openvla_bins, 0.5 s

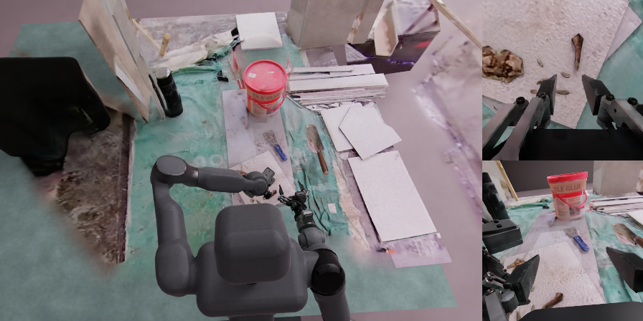R 223 107 1347, -19 -70 69, 98 -19 8, 88. L 120 164 1435, 21 24 95, 75 59 -31, 34. Camera 1442, -2 -47 -88

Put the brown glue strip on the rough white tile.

128 128 128 128 128 128 255 86 143 99 135 134 125 98
